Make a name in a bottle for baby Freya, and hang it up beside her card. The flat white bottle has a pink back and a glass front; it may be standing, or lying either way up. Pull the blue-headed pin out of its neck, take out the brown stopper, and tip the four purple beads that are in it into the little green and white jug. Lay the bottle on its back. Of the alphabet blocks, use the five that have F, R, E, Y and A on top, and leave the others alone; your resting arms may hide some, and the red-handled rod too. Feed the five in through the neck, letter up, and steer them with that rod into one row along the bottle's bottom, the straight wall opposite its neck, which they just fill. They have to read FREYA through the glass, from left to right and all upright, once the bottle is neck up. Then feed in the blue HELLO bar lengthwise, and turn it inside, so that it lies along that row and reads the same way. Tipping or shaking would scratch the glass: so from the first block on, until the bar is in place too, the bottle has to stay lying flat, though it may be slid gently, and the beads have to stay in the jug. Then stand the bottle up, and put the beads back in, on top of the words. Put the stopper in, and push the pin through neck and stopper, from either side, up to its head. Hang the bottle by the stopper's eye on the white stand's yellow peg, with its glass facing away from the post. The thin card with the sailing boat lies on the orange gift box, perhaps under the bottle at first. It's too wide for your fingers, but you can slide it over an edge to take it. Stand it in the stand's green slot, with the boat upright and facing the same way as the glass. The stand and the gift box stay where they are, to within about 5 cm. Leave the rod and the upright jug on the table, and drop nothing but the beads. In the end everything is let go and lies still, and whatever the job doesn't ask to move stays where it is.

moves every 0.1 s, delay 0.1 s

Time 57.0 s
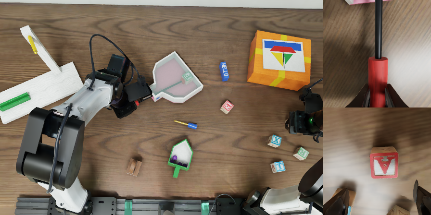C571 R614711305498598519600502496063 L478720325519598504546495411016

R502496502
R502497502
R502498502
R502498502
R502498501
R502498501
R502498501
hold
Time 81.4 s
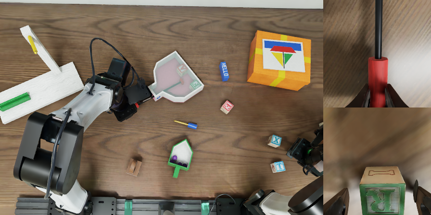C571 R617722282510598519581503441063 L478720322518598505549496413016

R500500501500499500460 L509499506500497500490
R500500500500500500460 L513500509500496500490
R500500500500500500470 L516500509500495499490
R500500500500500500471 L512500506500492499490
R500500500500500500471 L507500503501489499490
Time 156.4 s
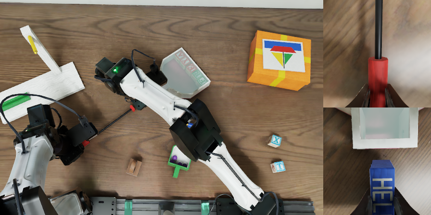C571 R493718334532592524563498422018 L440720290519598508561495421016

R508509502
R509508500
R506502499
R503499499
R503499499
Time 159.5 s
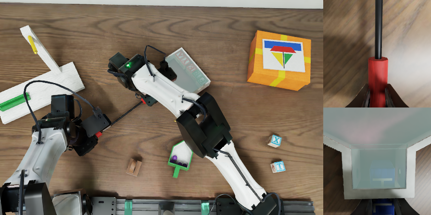C571 R501721338532592523563497423018 L449720297518598509562496421016

hold
R498499500500501500535
R499499500500501500535
R497499501501501501525
R498501499
R498501499
R498501499
R496500494499501499500
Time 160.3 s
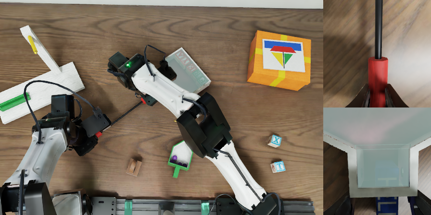C571 R500720339532592524563498422051 L449720297518598509562496421016

R494499489497501498500
R491490487496498498500 L505501503499498500490
R486484485495494499500 L510501507499496500490
R484472486494485500539 L514500511499496500490
R484463489492477502539 L515498515500496500490
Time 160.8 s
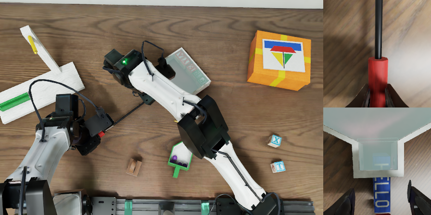C571 R498711336533591523565496424072 L453721297518598507562494422016

R500469492488468499518 L515495519501497501490
R514475495486461497500 L515494521502497501490
R524476492484456495500 L515494521502497501490
R531473492484453494500 L515495521502497501490
R531473491485451495500 L516495522502497500490
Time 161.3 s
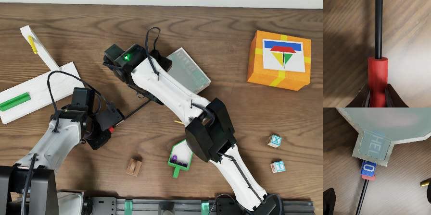C571 R504702333529593521590481460090 L460721302518598506562494422016

R531476488485449495500 L517495522502497500490
R530479484484448494500 L518494523502498500490
R531482483484449494500 L519494522
R532485481484449494500 L517495522
R532487479484448495500 L514495521502499501490
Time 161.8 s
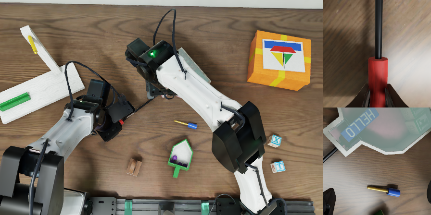C571 R518693329525595520594471519090 L468721308518598506562494422016

R532488477485448495500 L511495520
R531490475485448495500 L509495519
R531493473485448495500 L508495518
R531496472485448495500 L509495518502500500490
R531499470485448495500 L506495514
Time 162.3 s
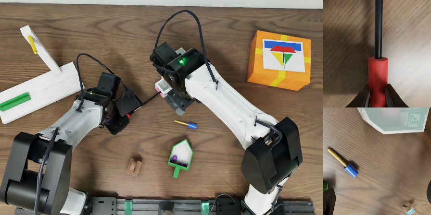C571 R532689321521596518563473573090 L472721313518598506562494422016

R530501469485447495500 L503496510
R530504468485447495500 L501496508
R530507467485447494500 L501496507
R529510465485447494500 L501495507
R528512465485447494500 L501495508
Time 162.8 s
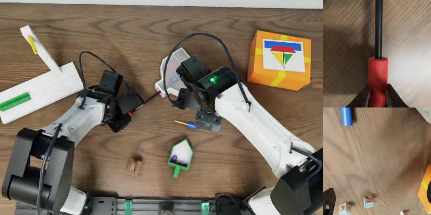C571 R546689310521597515507483598090 L473721314518598506562494421016

R527514464486448494500 L501496506
R527517464486449494500 L500498503
R525519463487455495500
R524520464488460496500
R517518470490470497500
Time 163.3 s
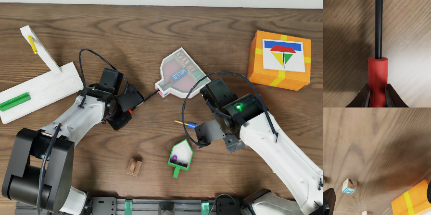C571 R558693298522597514454498589090 L473720316518598508562495421016

R511515477492479499500
R504512485493487500500
R501510489495492501500
R499508491496495502500
R499508491496497502500
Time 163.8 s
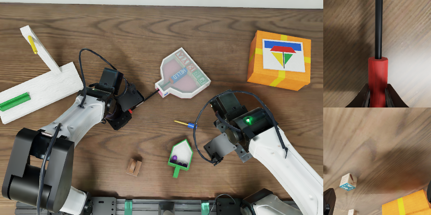C571 R561695295522597513440503580090 L473720316518598508562495421016

R499508492496497503500
R499508492496498503500
R498506493497498502500
R498503496
R498502498
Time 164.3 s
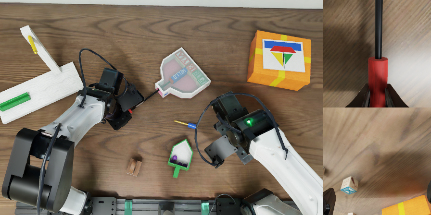C571 R561697293521597511438504579090 L473720316518598508562495421016

hold
hold
hold
hold
L499500490499503499490
L497500481498507497490
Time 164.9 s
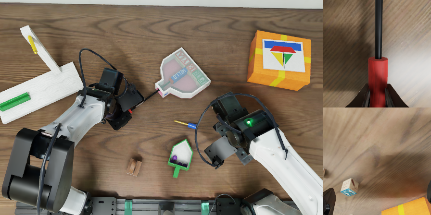C571 R561697293520597510438504578090 L473720316517598508562495421016

L495500490499511497490
L494499502500514496490
L491498511501515496490
L492498515501516497490
L493498516501517497490
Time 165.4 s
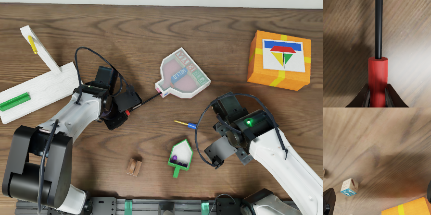C571 R561697293520597510438504578090 L470720317519598504551494414016

L494498515501517496490
L494499516502517496490
L494499516502517496490
L496499516501517496490
L497499516501517496490
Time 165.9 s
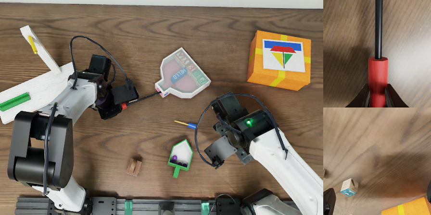C571 R561697293520597510438504578090 L467720324519598501535494406016

L498499517501515496490
L499499517501513495490
L500500513502509497490
L500501509503506499490
L500501504502503499490
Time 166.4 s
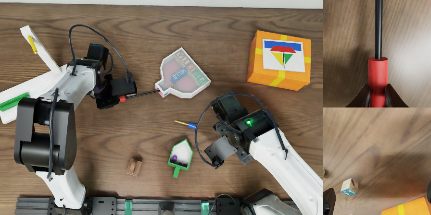C571 R561697293520597510438504578090 L466720330519598499523495403016

L500501502
L500501502
L500501502
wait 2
L503501503
L506501504500500499490
L509501505
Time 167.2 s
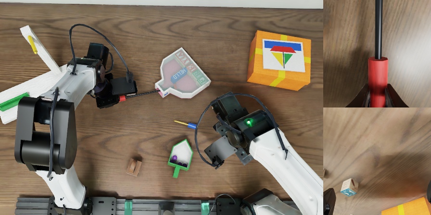C571 R561697293520597510438504578090 L466720331519598499521495402016

L511499506500500499490
L510499504
L508499502
L503499492499491500490
L501497483499482500490
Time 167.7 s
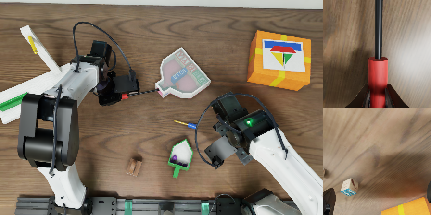C571 R561697293520597510438504578090 L468720333519598500521496402016

L501498477499478500490
L501494475500477500490
L502492480502478500490
L502493480501478500490
L505495478500478501490
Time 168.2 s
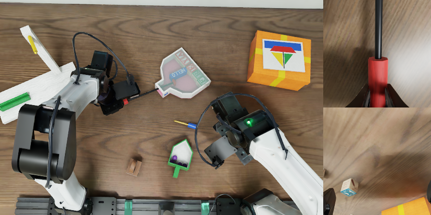C571 R561697293520597510438504578090 L469721326519598504543495410016

L507495478500478501490
L509495478500478501490
L509496479501478500490
L509496479501477500490
L509497479501477500490
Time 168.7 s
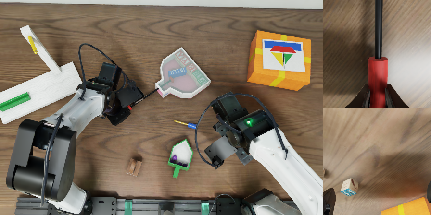C571 R561697293520597510438504578090 L473721318517598507562495421016

L510497481501477501490
L511498483501477501490
L512498486501477501490
L513497489501477500490
L515497489502481500490
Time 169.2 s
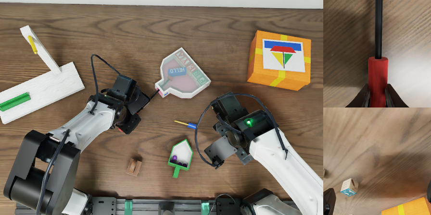C571 R561697293520597510438504578090 L481721312515598510577494436016

L516496488502486500490
L509497490502490500490
L501497494502492501490
L496497497502494501490
L496497497502495501490
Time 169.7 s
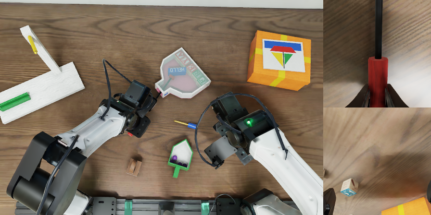C571 R561697293520597510438504578090 L486721310514598511583494444016

L496497497502497501490
L496497497502497501490
L497497497502498501490
L498498498
hold
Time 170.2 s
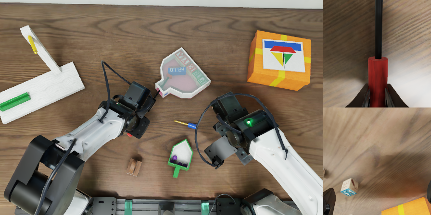C571 R561697293520597510438504578090 L485720309513598513584496446016

hold
hold
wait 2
L508501504499493500490
L515502507498486501490
L522502510498487501490
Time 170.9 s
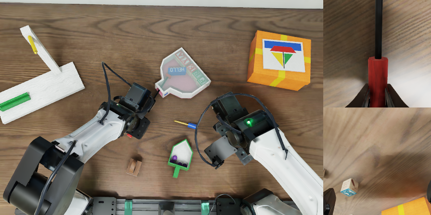C571 R561697293520597510438504578090 L486720309512598514586496450016

L525502512499489501490
L519502512499493501490
L513502513499495501490
L508503514499497501490
L507503514498498502490
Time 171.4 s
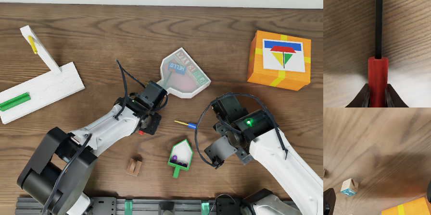C571 R561697293520597510438504578090 L494720313511598515590496457016

L508503514
L509503516
L506502511500499500490
L502501505501500500490
L500501503
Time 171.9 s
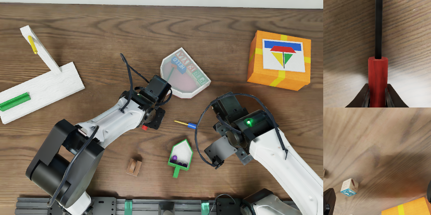C571 R561697293520597510438504578090 L496720316511598515591496458016

L500501502
L500502501
L500502501
L499502501
L500502501
L498502497499504499490
L496501494498508497490
L489501491498512498490
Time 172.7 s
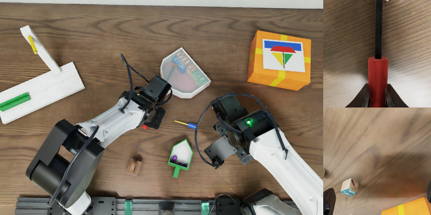C571 R561697293520597510438504578090 L496721316511598515590497456016

L484498491499515497490
L481496494500516497490
L481496494500517497490
L482496495500518497490
L482497495500518497490
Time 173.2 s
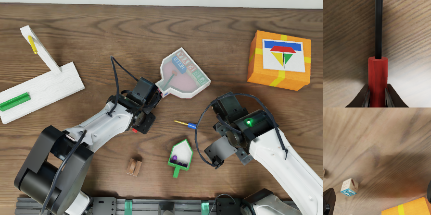C571 R561697293520597510438504578090 L487721313513598512581496442016

L481497497500518497490
L480498497500518498490
L482498499500515499490
L484498499500512499490
L490498498499508498490
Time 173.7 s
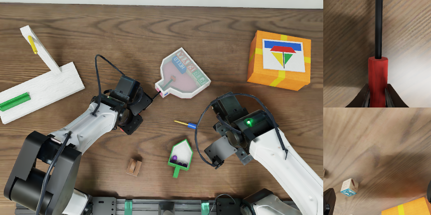C571 R561697293520597510438504578090 L479721313514598512571498429016

L495498496498505498490
L499498495498503497490
L500498495498502497490
L500498496498501497490
L500499496498501497490
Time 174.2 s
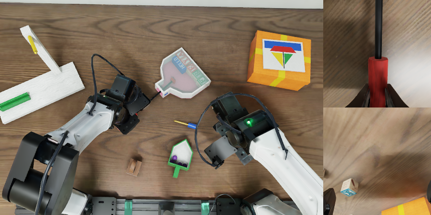C571 R561697293520597510438504578090 L478720313514598511568499427016

L500499497498501497490
L501499498
hold
hold
hold
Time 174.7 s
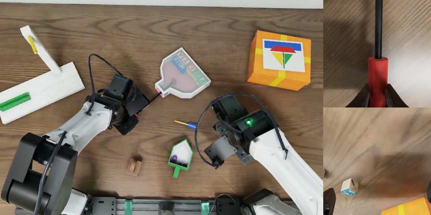C571 R561697293520597510438504578090 L478720312517598509567495426016

hold
hold
R483500515501502501500 L491500494501501501490
R465501530502504501500 L484500488501502501490
R446501546502503501500 L478500483
R437499552503503502500 L477501483500503500490
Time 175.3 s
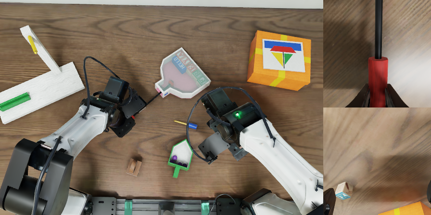C571 R553700299521597508438507578090 L473720309517598510567496426016

R436500552502502501500 L477502481500503500490
R437501550501502500500 L477502479500504500490
R437501551 L478502478500507500490
R438501549501501500500 L479501479501511500490
R436501551 L474503484501513500490
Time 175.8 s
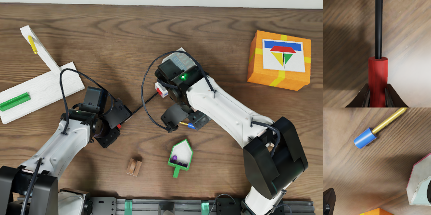C571 R527703321522597507439509579090 L463720301517598510565496424016

R434502553502500501500 L469504489500515500490
R441508550504499503500 L464502498501512500490
R449514546505498504500 L463499505503509500490
R476513529503499502500 L474505500502508499490
R495511517502500502500 L486512494501507498490
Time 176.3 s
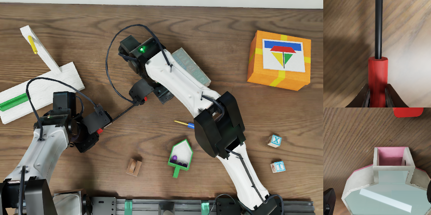C571 R505708341520597510438505578090 L447719300517598512560499420016

R503503507 L493516488498505497490
R503500504 L494519483497501497490
R504497503 L496514488497501497490
R503496503 L500509494498501498490
R503496503 L502505499
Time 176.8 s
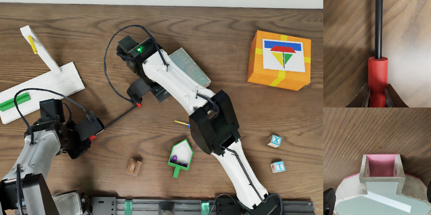C571 R505710341520597510438505578090 L444723296519598511559497419016

R503496503 L503505499
R503496503 L503505499
R502495502 L503506499
R500495501 L502505499499501499534
R499495501 L502503499499501499534
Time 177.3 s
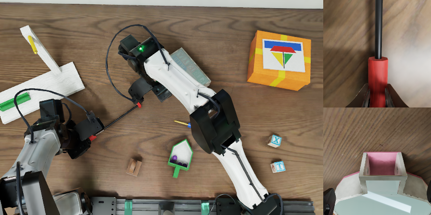C571 R506710342520597509438506578090 L444724296520597510558496419024

R499495501 L501501499499501499525
R499495501
R499495500
R499495500
R499495500
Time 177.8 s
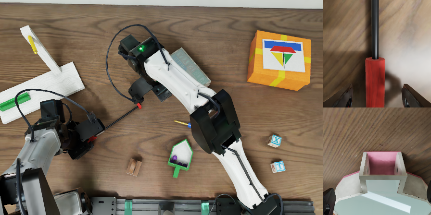C571 R506710342520597510437505578090 L444724295521597509557495418049

R499498500 L498490502501500501500
L497481504502501501500
L494469504504501501500
L490459508507501502500
L488458508507500502500
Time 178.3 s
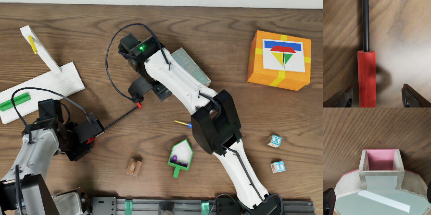C571 R506709342520598510437505578090 L444719293522597506557492418049

L488460507506500502500
L491472505504500502500
L493482504503500501500
L496490504503500501500
L496491505503499501500
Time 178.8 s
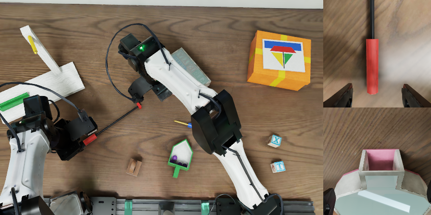C571 R506709342520598510437505578090 L442711292522597507558493419049

L497492506503500501500
L497491506503499501500
L497491506503499501500
L497491506503499501500
L497493505503499501500
L499495503
